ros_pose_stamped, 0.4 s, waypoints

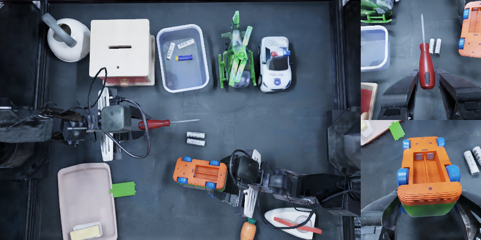R -85 -69 65, 5 82 -57, 92 -25 -29, 60. L 43 91 135, 7 -76 -65, -99 -10 1, 23. Camera -11 -10 749, 11 4 -99, 1 -100 -4
right_pose: {position: {x: -0.0854, y: -0.0692, z: 0.0648}, orientation: {x: -0.742, y: -0.482, z: -0.278, w: 0.375}}
right_gripper: {position: 0.0597}
left_pose: {position: {x: 0.0429, y: 0.0914, z: 0.1345}, orientation: {x: 0.676, y: -0.607, z: 0.308, w: 0.283}}
left_gripper: {position: 0.0234}

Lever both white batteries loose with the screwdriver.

right_pose: {position: {x: -0.0911, y: -0.0727, z: 0.0592}, orientation: {x: -0.673, y: -0.572, z: -0.358, w: 0.301}}
right_gripper: {position: 0.0188}
left_pose: {position: {x: 0.0481, y: 0.0639, z: 0.1269}, orientation: {x: 0.687, y: -0.601, z: 0.302, w: 0.275}}
left_gripper: {position: 0.0000}
